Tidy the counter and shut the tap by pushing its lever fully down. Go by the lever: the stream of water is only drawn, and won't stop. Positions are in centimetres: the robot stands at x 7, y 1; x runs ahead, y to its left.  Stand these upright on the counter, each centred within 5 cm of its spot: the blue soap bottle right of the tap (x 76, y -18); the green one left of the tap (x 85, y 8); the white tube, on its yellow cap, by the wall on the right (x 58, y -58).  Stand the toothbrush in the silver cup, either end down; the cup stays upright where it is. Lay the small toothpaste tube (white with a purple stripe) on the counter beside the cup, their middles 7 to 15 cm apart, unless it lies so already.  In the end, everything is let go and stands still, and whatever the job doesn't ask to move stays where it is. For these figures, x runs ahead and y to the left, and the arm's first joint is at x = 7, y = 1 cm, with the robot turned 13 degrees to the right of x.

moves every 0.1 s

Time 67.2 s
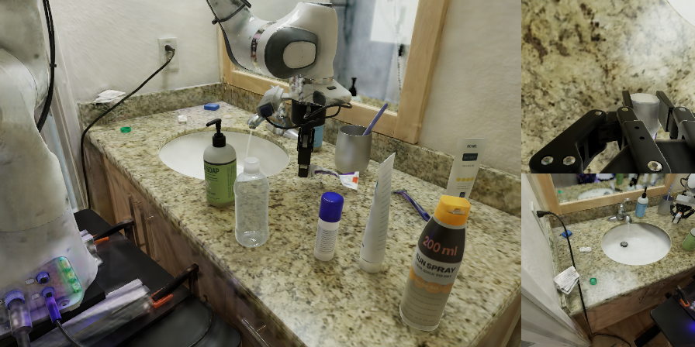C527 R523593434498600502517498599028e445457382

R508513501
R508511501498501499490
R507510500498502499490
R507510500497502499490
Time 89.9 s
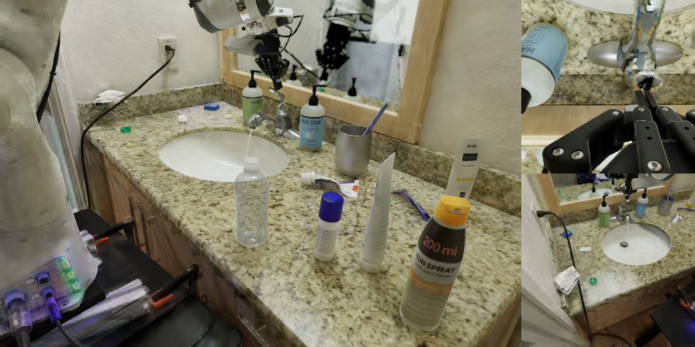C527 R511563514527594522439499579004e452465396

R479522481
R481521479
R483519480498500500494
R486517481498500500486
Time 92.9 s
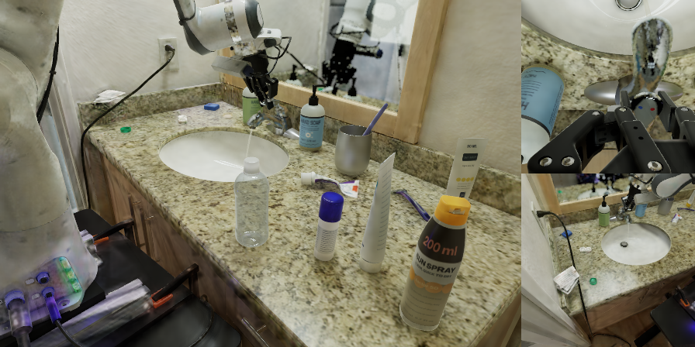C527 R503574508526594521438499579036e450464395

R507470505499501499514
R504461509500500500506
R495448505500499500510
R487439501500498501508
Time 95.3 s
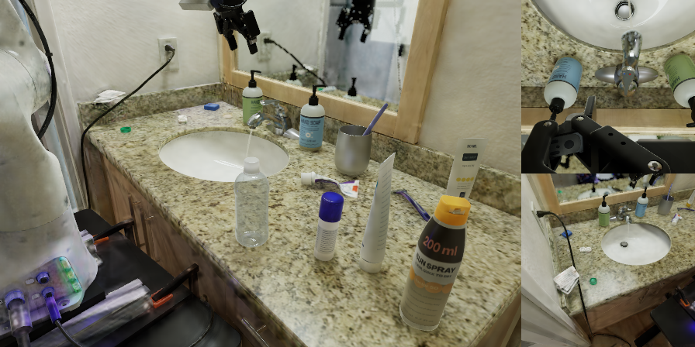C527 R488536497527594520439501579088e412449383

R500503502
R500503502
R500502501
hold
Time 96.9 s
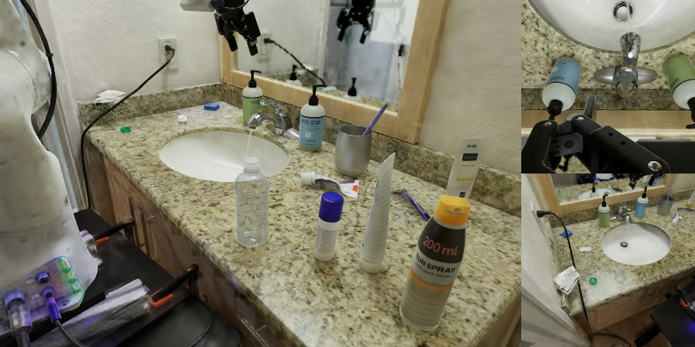C527 R488537497526594520439500579088e413449383

done
